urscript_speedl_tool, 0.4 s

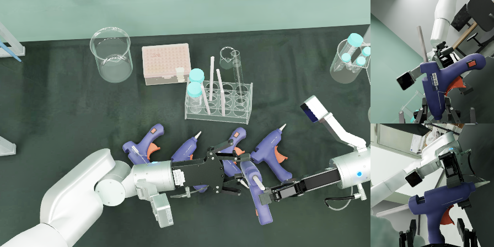R 141 863 274, -95 14 -27, 3 93 37, 70. L 110 875 336, 98 -17 6, 17 70 -70, 31. Camera 1071, 0 90 44, 100 0 0

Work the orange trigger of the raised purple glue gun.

speedl(in_tool([0.000, -0.005, 0.000, 0.01, -0.01, 0.00]), a=5) # right
rq_move(46) # right
speedl(in_tool([0.000, 0.000, 0.000, 0.00, 0.00, 0.00]), a=5) # left
rq_move(255) # left
